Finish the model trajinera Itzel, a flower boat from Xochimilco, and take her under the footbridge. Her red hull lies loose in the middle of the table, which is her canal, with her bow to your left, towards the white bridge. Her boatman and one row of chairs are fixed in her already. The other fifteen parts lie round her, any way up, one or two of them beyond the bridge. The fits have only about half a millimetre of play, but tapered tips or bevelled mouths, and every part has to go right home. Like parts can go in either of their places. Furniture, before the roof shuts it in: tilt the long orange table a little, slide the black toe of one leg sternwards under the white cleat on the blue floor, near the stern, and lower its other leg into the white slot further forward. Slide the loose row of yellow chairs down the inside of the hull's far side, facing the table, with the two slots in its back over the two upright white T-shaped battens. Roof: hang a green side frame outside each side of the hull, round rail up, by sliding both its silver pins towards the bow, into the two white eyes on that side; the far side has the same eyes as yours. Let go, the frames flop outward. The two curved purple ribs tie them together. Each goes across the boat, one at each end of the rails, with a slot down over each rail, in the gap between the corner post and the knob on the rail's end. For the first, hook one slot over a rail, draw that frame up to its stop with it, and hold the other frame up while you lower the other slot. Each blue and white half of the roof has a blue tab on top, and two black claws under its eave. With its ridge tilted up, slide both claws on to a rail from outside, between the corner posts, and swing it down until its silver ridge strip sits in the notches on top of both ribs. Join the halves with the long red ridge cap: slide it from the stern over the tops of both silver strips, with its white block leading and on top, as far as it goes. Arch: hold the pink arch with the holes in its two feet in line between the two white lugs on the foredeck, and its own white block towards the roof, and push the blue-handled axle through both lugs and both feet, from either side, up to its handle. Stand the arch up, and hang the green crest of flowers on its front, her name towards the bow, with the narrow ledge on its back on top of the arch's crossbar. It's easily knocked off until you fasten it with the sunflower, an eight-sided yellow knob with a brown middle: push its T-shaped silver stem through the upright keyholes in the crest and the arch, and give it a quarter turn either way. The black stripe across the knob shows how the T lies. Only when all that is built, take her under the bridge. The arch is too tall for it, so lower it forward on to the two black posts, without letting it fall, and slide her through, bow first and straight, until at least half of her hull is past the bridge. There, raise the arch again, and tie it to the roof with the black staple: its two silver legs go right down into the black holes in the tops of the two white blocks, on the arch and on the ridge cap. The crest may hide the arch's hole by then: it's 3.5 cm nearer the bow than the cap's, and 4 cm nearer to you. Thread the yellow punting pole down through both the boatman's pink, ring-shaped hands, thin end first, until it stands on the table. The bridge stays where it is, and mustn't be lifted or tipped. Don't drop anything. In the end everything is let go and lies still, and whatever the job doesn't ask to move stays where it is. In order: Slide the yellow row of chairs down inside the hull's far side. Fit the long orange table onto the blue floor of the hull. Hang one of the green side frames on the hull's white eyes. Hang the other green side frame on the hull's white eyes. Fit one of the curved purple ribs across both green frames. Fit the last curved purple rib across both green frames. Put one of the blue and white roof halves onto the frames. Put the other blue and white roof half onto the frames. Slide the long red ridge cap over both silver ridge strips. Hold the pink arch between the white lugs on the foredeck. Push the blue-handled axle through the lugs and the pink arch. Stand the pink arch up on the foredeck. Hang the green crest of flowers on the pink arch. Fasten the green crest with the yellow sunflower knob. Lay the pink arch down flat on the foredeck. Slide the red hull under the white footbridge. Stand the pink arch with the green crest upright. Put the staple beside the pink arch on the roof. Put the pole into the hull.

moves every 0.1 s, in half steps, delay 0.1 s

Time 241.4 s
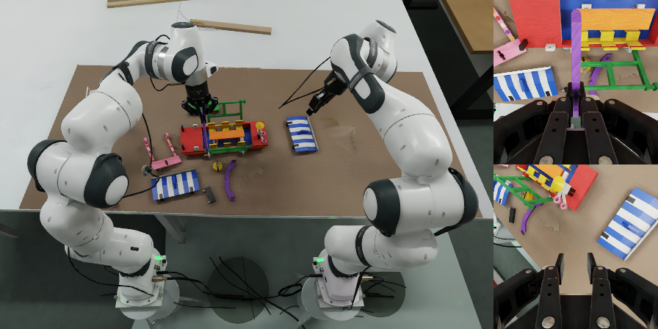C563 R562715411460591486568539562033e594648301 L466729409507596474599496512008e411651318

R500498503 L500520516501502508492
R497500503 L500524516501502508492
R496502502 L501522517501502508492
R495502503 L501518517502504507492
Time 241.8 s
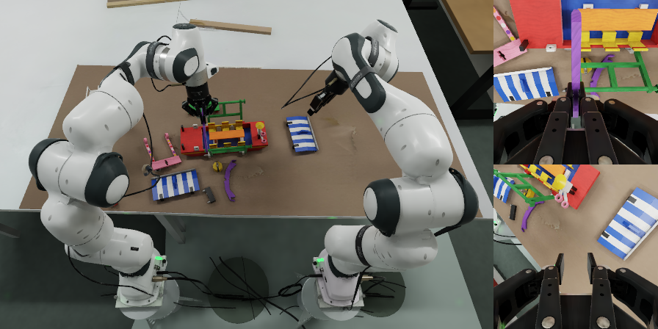C563 R563715410460591486566539564033e594648301 L465730409506596474599497512008e412651319

R495502503 L501514517502504507492
R496500504 L501512517503504505492
R497500503 L501510517503504505492
L501510517503504505492
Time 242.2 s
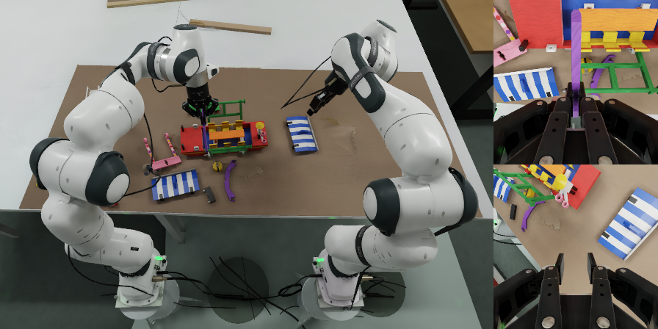C563 R563715410460591485566539564033e594648301 L465731409505596473599498512008e412651320

L502508515
L504504514
L504500511
L502498507
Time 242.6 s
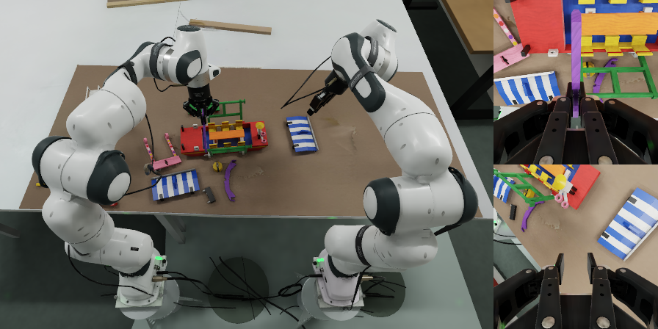C563 R563715411460591485566539564033e594648301 L465733411503597474599500510008e412652321

hold
hold
L498498496
L498498496
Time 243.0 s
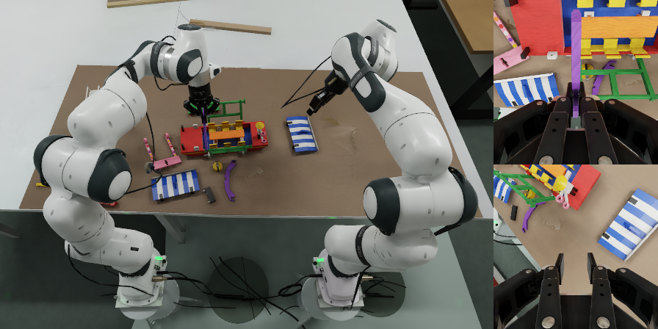C563 R562715411460590486566540564033e594648301 L466732412503597475599500511008e412652322

L498500496
L498500496
L498500496
L498500496
L498500496
L498500496
L498506496499498499492
L497510497497496497492
L497516497
L497518500
L499516501
L499512501
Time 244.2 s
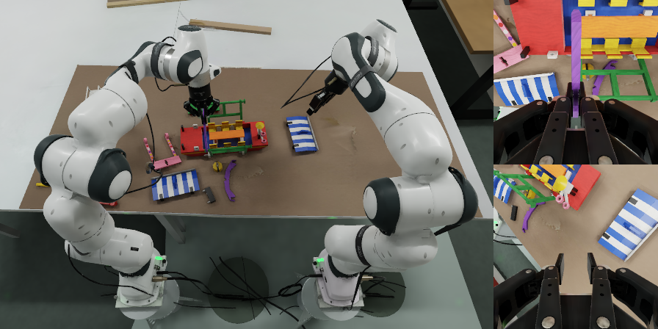C563 R562715411460590486566540564033e594648301 L465734412503596474599500511008e412652322

L500508503
L500506503
L500506503
L500506503
L500506503
L500504503
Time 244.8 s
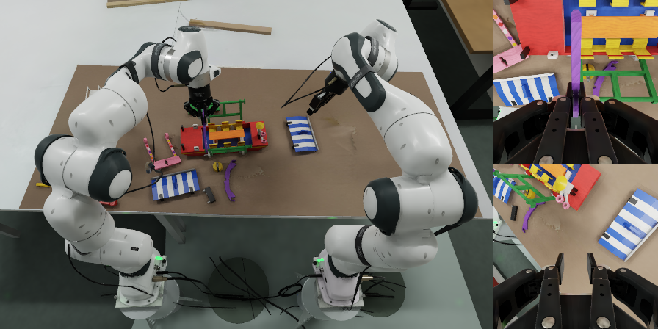C563 R562715411460590486566540564033e594648301 L465734412503596473599501512008e412652322

hold
hold
hold
hold
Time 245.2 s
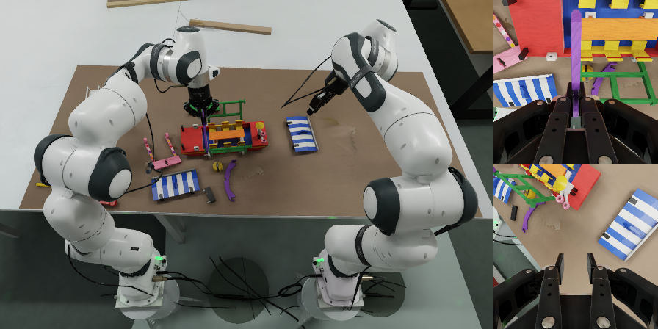C563 R562715411460590486566540564033e594648301 L465735412504596473599499513008e412652323

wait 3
L499502499
L500506500
L500508500
L499510501
L500510503
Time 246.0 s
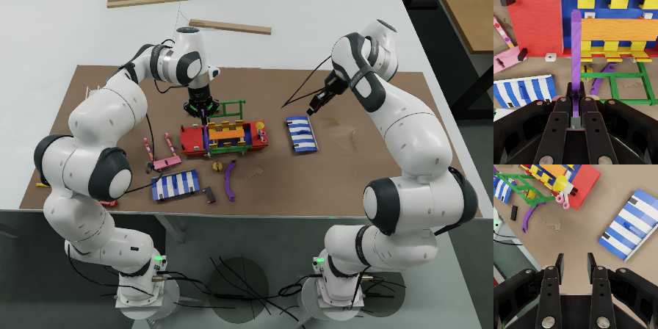C563 R562715411460590486566540564033e594648301 L465736412505596474599499513008e412652323

L500512503
L500512503
L500514506
L500516506
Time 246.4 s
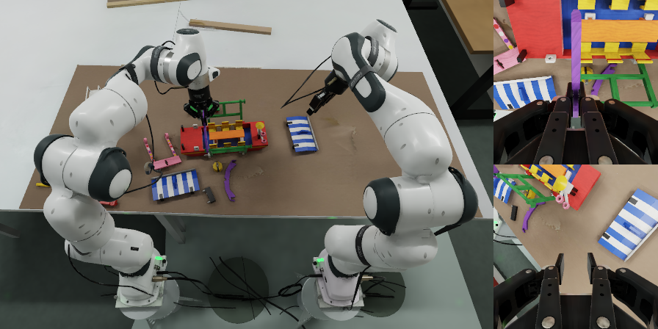C563 R562715411460590486566540564033e594648301 L465737412505596474599499513008e412652323

L500518506
L500514506
L500510506
L502508504
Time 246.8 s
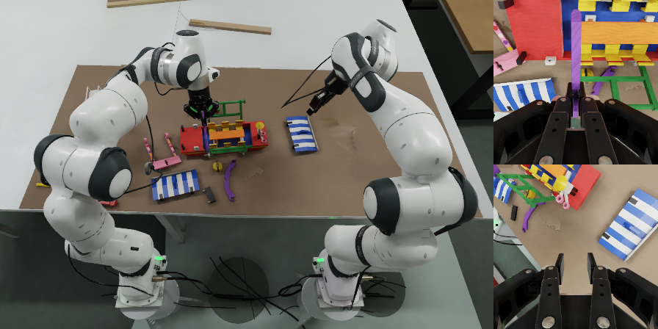C563 R562715411460590486566540564033e594648301 L465738413505596474599499513008e412652323

L502508504
L502508504
L502508504
L502508504
L501506501
hold
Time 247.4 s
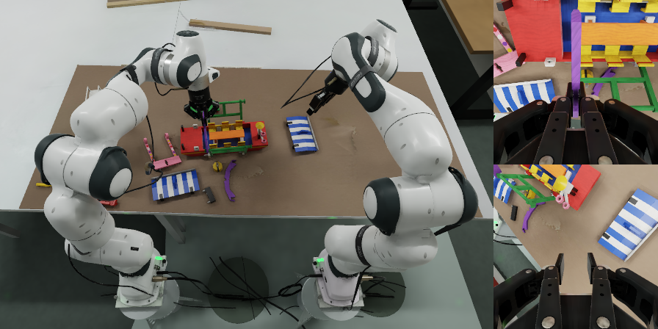C563 R562715411460590486566540564033e594648301 L465739413505596474599498513008e412653323

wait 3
R478508513504492501500 L501498508496500502492
R458516527507484504500 L498500517493500502492
R434524541513476506500 L497500521492500501492
R418532553517470507500 L496498526492500501492
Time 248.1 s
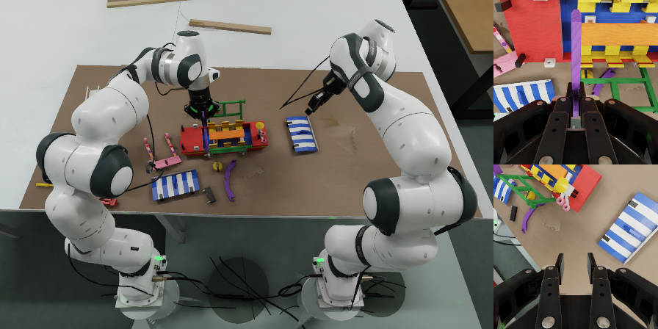C563 R560715412460591487564538566033e594648302 L465740413505596472599498513008e412653325

R413536559517466507500 L495496527492500501492
R412536563518464510500 L493496529492500501492
R412532566518464510500 L493496529493500502492
R411530571518464510500 L492496530494500500492
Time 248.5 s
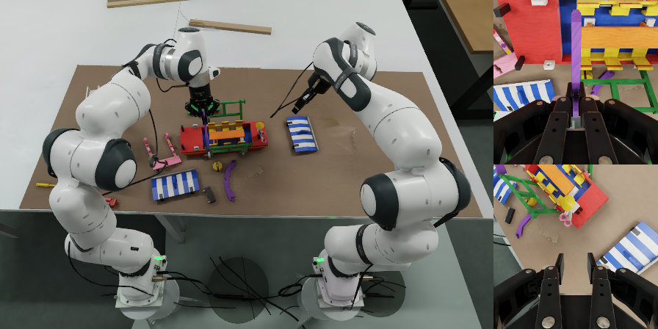C563 R549720417459591489553533578033e593648307 L465740416505595468599499513008e413655330

R433520555512472508500 L492494525
R431520557513472509500 L492494525496500502492
R427522561515470508500 L492496525
R418526566519466509500 L490496526496500502492
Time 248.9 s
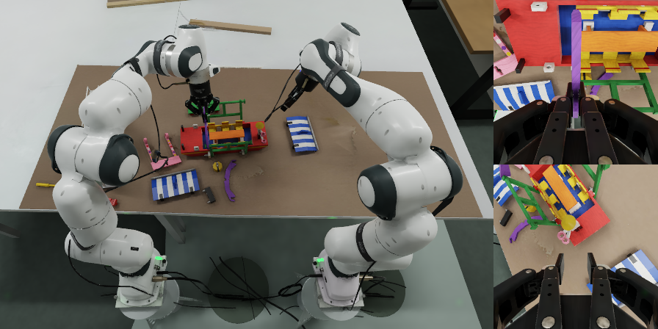C563 R540724423457590490543530585033e593650313 L465740418506594466599498513008e413657333

R431522554513472506500 L490496523
R430524555513470506494 L491496519
R429526560516468506494 L492494515
R419530567519466506494 L492494512
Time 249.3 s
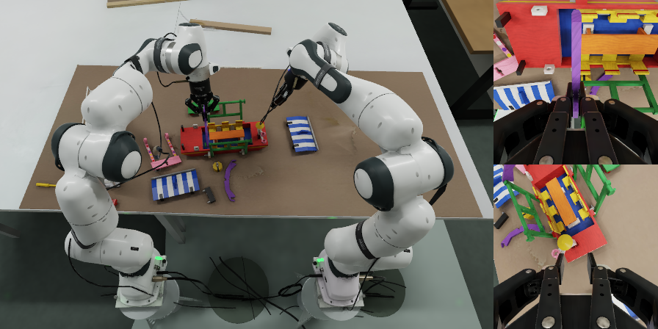C563 R529727429455589492530524592030e592652320 L465741420506593464599498513008e413659336

R437528556514472502500 L492496509
R433530558514472502500 L492496503
R430532561516468503500 L493498499
R419534567520464504500 L496498496
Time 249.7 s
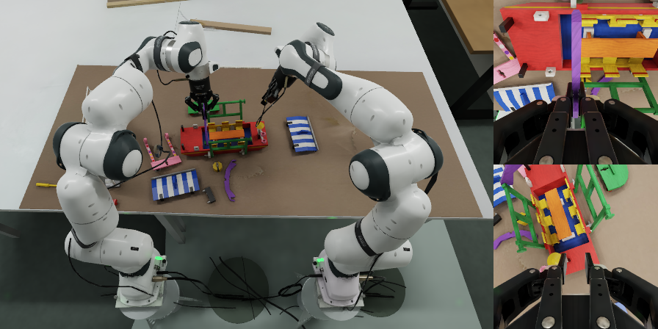C563 R520730435453588493519518597027e591655328 L465740422506593465599499513008e414660337

R436530558516472503500 L496498496
R431532559516472503495 L497498497
R427534561516470503495
R419536564519466503500
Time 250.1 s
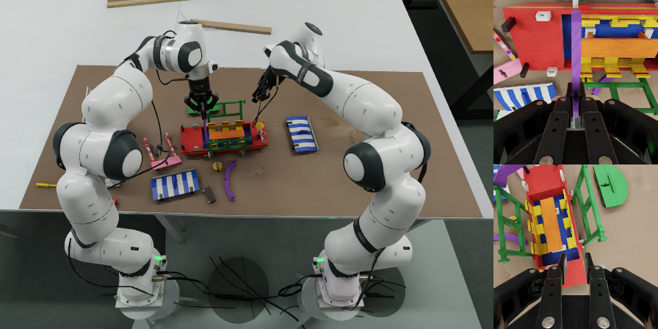C563 R511733441451587494507511599025e589659335 L464740422505593464599499513008e413660338

R415546563517468505500
R414554560517470505500
R429558547511478502500
R443558538510484501500
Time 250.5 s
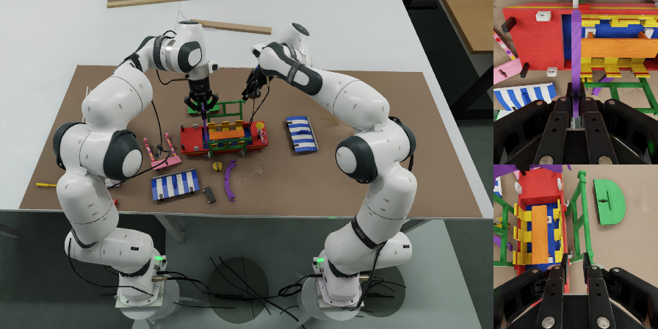C563 R501738446450586494494504600022e587665343 L464740422505593464599499513008e413660338

R455552527506488500500
R463546521506490500500
R467544516504492498500
R468544515505494497500
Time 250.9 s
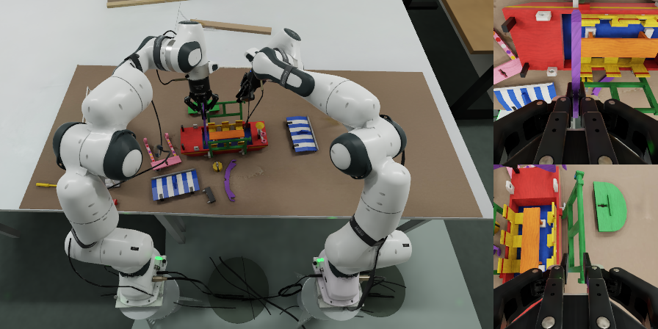C563 R496744448449586493491503600022e585669348 L464740422505593464599499513008e413660338

R467546513505494497500
R467548511505494497500
R476538500504494498500
R482528490503494497500
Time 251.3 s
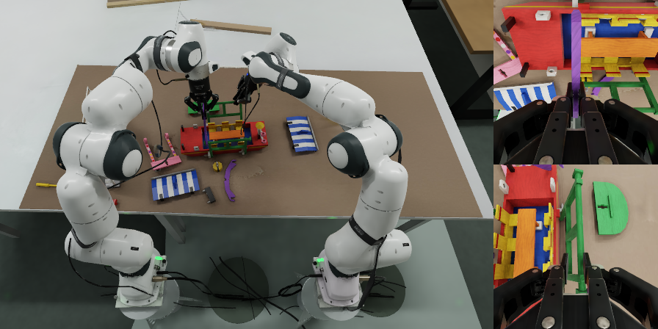C563 R493748449449586494491502600022e583670349 L464740422505593464599499513008e413660338

R489520479503494497500
R491514476503494497500
R496512478504494496500
R500508476504494496500
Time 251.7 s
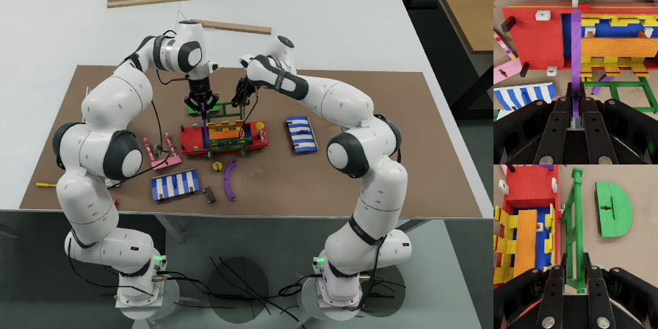C563 R491750447449586494491502600022e583670349 L464740422505593464599499513008e413660337

R503504476503494497500
R503504479503496497500
R501504477
R503504476
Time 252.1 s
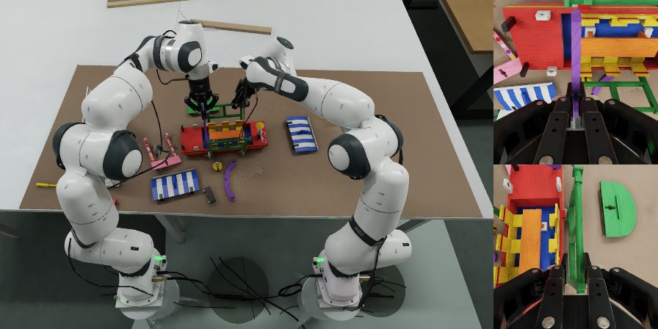C563 R491750445450586494490502599022e583669347 L464740422505593464599499513008e413660337

R501506477
R500504482
R499504486
R498504490
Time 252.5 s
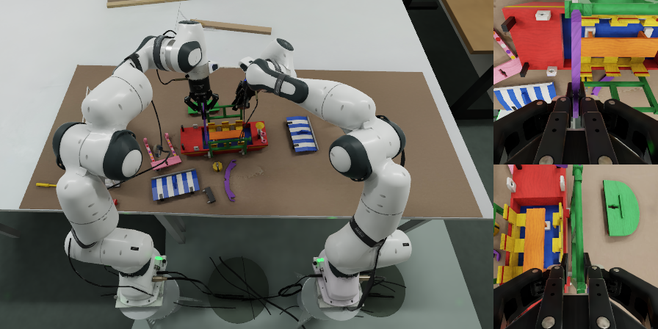C563 R492750443450587494490501600022e583667346 L464740422505593464599499513008e413660337

R498506493
R498506493
R497504495
R498502496
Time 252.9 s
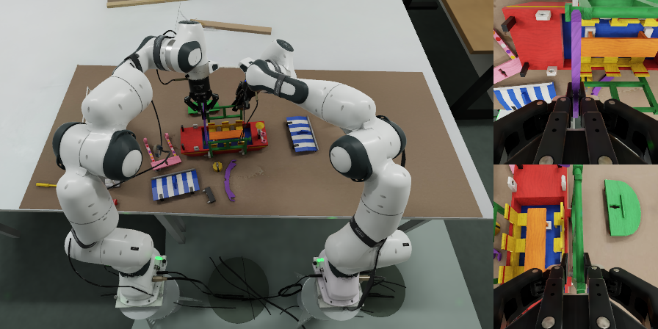C563 R492750442450587494490501599022e583667345 L464740422505593464599499513008e413660337

hold
hold
hold
hold
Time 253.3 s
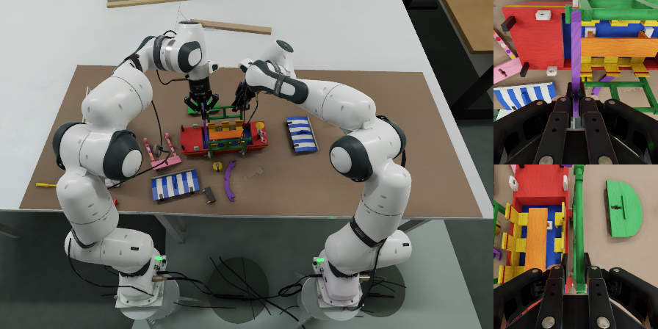C563 R492750442450587494489501599022e583667345 L464740421505593464599499513008e413660337

L500502500496500499492
L500506503491500498492
L500506503491500498492
L502506504491500498492
L502506507493500496492
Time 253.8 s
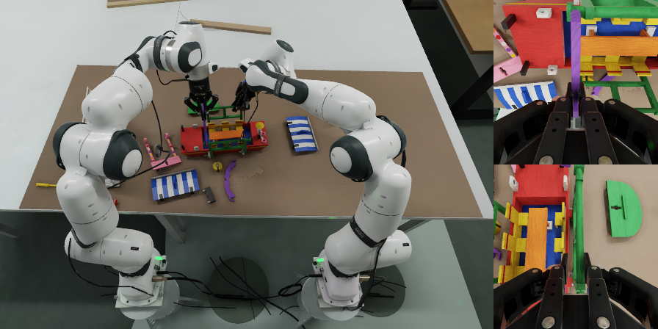C563 R492750442450587494489501599022e583667345 L464740421505593463599500513008e413660338

L502504510494500498492
L502504510496500496492
L502502510496500496492
L503502508
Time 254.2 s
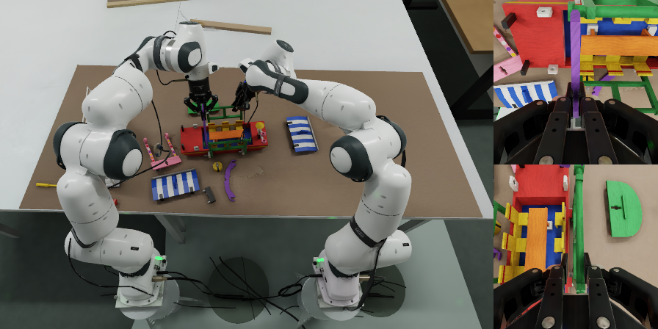C563 R492750442450587494489501599022e583667345 L464741421505592462599500513008e413660338

L505502507
L504500504
L506500502
L504498501
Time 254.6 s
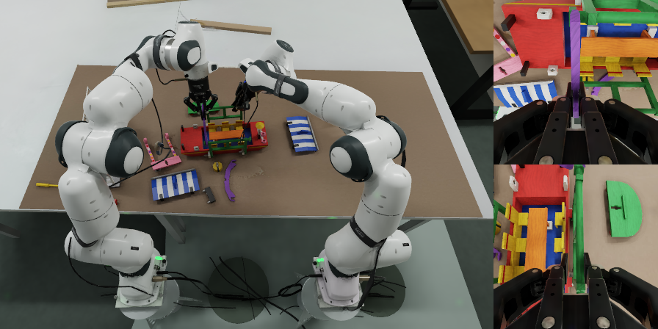C563 R492750442450587494489501599022e583667345 L463741422506592461599500514008e413661340

L506496500
L504498498
hold
hold
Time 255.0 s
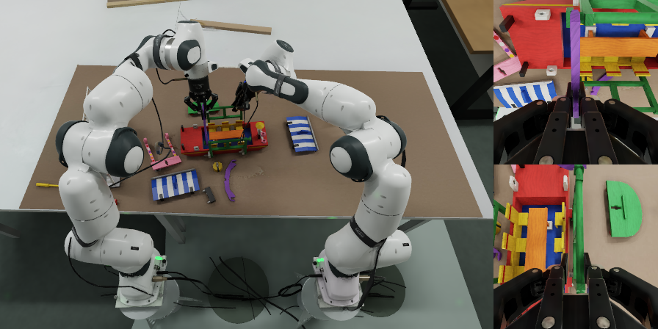C563 R492750442450587494489501599022e583667345 L464741422507592461599499513008e413662340

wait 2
L500502500496502502492
L500506500492504501492
L500510503489504501492
L501516508484502500492
L499514510489502501492
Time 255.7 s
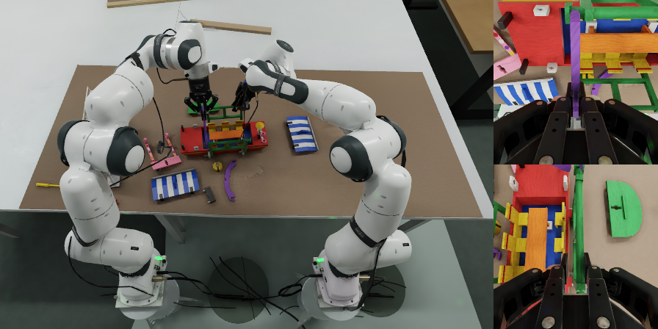C563 R492750442450587494489501599022e583667345 L464741421506590457599499512008e414663342

L499510510493502499492
L499508507
L499504504
hold
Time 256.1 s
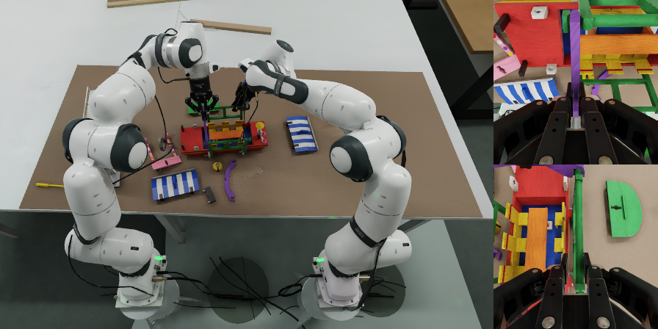C563 R492750442450587494489501599022e583667345 L464743422506589454599499511008e414665345

hold
hold
hold
hold
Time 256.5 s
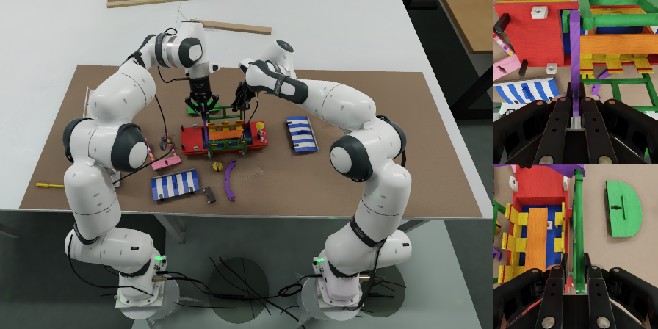C563 R492750442450587494489501599022e583667345 L464743422506588454599499511008e414665345

hold
hold
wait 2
L499502501497500500492
L499504501494500500492
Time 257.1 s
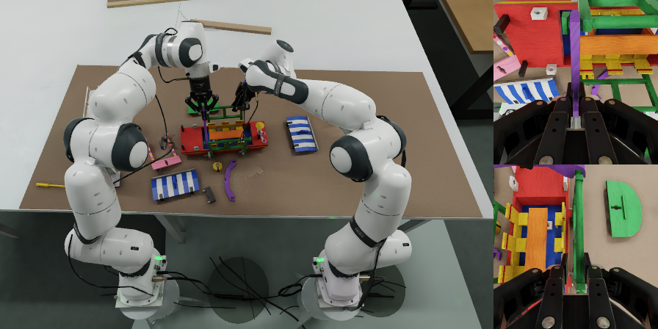C563 R492750442450587494489501599022e583667345 L464743422506588453599499511008e414666346

L500508503492500501492
L500510503492500501492
L500510503493500499492
L499510501
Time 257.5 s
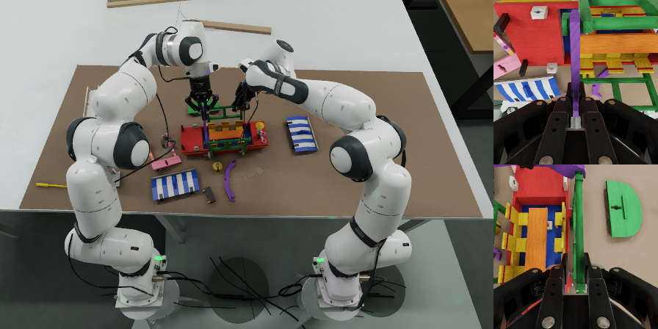C563 R492750442450587494489501599022e583667345 L464743422506587451599499511008e414668348

L500506500
hold
hold
hold
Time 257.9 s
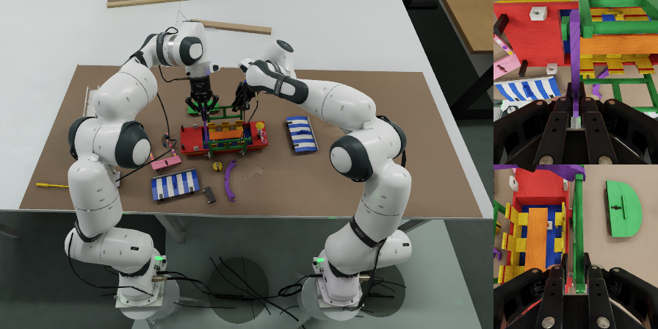C563 R492750442450587494489501599022e583667345 L464744423506586450599499510008e415669349

L500502500500498500514
L500502500500498500512
L500502500500498500512
hold
